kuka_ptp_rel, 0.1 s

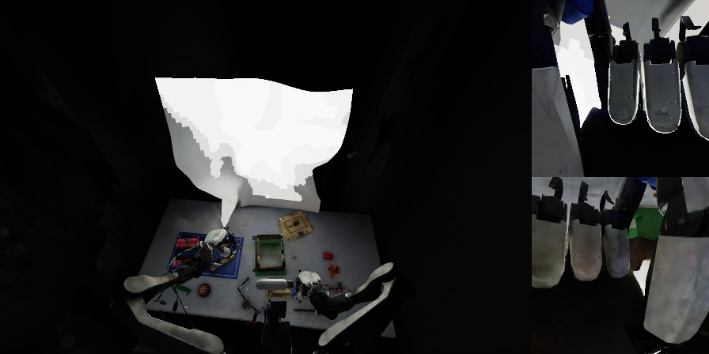R joints -64 -57 28 62 61 -85, 245 -137 18, -5 78 -62, -95 16 27, 16, tips 44 93 67, 46 51 73, 26 76 6, 41 75 -7, 54 72 -21. L joints 47 -45 52 -30 -37 47, 431 151 127, 2 -95 -33, 100 2 0, 22, tips 45 -94 67, 45 -46 69, 25 -71 7, 30 -78 -18, 50 -69 -22. Camera -42 23 1209, 64 -3 -77, -3 -100 1

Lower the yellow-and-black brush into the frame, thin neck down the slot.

R: PTP_REL {A1 1.48, A2 2.21, A3 -1.79, A4 1.27, A5 -1.04, A6 -1.29}
R: GRIP(0.0)
L: PTP_REL {A1 0.82, A2 -2.28, A3 -0.08, A4 -2.61, A5 -2.53, A6 3.14}
L: GRIP(0.0)
